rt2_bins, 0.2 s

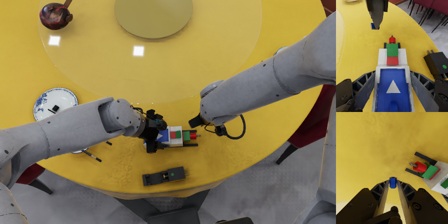R 373 -167 54, 19 -2 -98, -25 97 -7, 16. L 346 -22 27, -8 -58 -81, -99 15 0, 62. Camera 104 19 856, 37 -7 -93, -19 -98 0

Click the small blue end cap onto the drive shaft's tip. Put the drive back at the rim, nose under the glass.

0 122 125 128 145 129 73 255 128 128 128 128 128 128 101
